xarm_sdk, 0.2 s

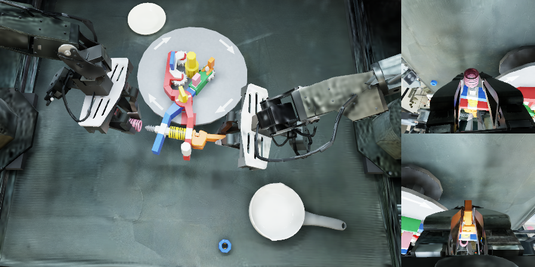R -50 -56 125, 3 50 -87, -100 7 0, 10. L -24 116 132, -22 -24 -94, 97 -19 -18, 23. Camera -263 -23 776, 33 1 -95, 2 -100 0
right.set_servo_cartesian([-49.7, -56.0, 125.5, 180.0, 30.0, -94.0])
right.set_gripper_position(127)
left.set_servo_cartesian([-24.1, 115.7, 131.9, -169.3, 16.0, 82.0])
left.set_gripper_position(294)

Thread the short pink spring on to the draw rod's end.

right.set_servo_cartesian([-49.7, -55.9, 125.3, 180.0, 29.9, -94.0])
right.set_gripper_position(0)
left.set_servo_cartesian([-23.3, 115.2, 128.8, -169.4, 15.6, 82.0])
left.set_gripper_position(0)
